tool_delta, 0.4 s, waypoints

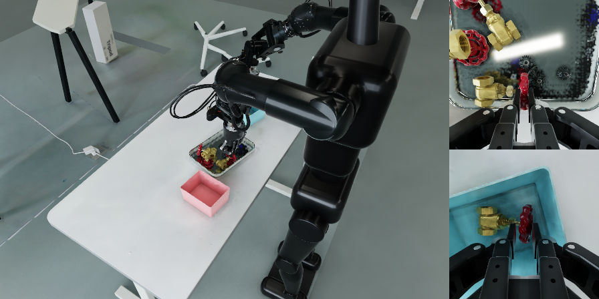R 63 904 1210, -19 98 -6, -42 -2 91, 22. L 8 907 897, -6 99 11, 68 -4 73, 11. Camera 956, -1 70 71, 100 2 0

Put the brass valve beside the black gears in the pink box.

R511499454499500501526 L500494453499500504489
